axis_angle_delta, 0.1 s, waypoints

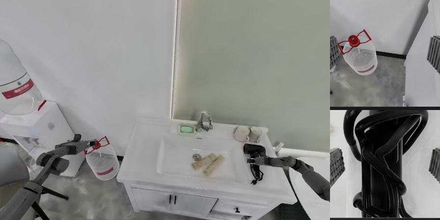R 571 -598 25, 48 -7 -87, -15 -99 0, 81. L 613 420 216, 75 -2 -66, -2 -100 1, 81. Base. Camera 56 -2 945, 74 -2 -67, -2 -100 1

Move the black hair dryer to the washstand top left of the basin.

right position: 0.2 0.0 -0.1; rotation: -0.45 -0.89 0.12 0.8
left position: 0.0 0.0 0.0
base: 0.0 0.0 0.0
